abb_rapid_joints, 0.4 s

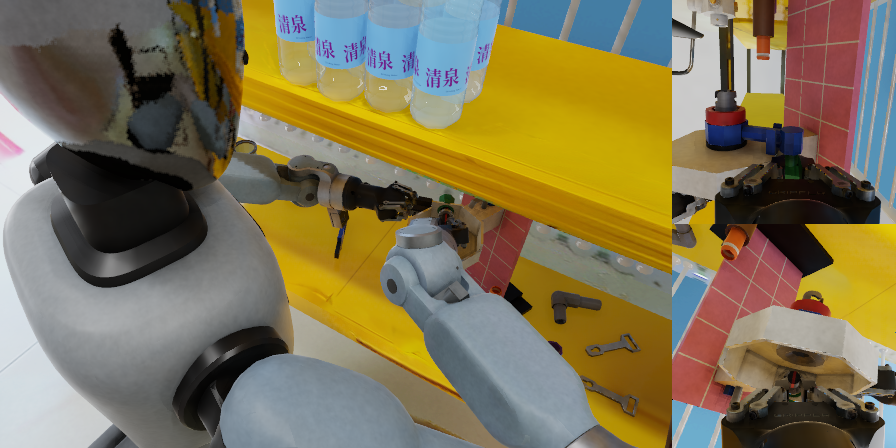R joints 6 47 -54 127 -102 32 -47, 491 46 264, 73 48 -49, -64 73 -24, 14. L joints 35 -39 16 -84 119 25 -42, 523 85 239, 45 -88 15, 89 45 -1, 15. Camera -61 -361 924, 42 56 -71, 80 -60 0
T_ROB_R: MoveAbsJ [5.6,46.8,-54.5,126.7,-102.3,32.0,-47.0], vmax, fine, tool0;
T_ROB_R: g_MoveTo 13.8;
T_ROB_L: MoveAbsJ [35.3,-39.1,16.2,-84.4,119.3,24.6,-42.4], vmax, fine, tool0;
T_ROB_L: g_MoveTo 15.2;

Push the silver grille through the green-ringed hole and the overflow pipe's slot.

T_ROB_R: MoveAbsJ [9.1,47.6,-57.8,125.8,-100.6,29.8,-47.4], vmax, fine, tool0;
T_ROB_R: g_MoveTo 0.0;
T_ROB_L: g_MoveTo 0.0;
